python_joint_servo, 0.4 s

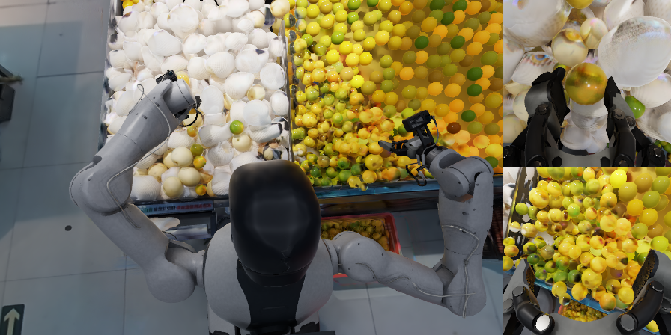R joints 24 27 14 -117 14 -18 63, 356 -451 322, 77 29 -57, 37 -93 2, 121. L joints 125 62 -128 -84 -79 44 -32, 557 214 236, 40 0 -92, 38 -91 16, 42. Camera 22 31 1172, 29 -2 -96, -9 -100 -1
right.servo_j([0.413, 0.465, 0.241, -2.049, 0.246, -0.318, 1.095])
right.gripper.move(0.121)
left.servo_j([2.184, 1.089, -2.230, -1.474, -1.370, 0.763, -0.564])
left.gripper.move(0.042)

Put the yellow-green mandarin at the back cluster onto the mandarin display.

left.servo_j([2.054, 1.198, -2.294, -1.811, -1.304, 0.697, -0.428])
left.gripper.move(0.025)
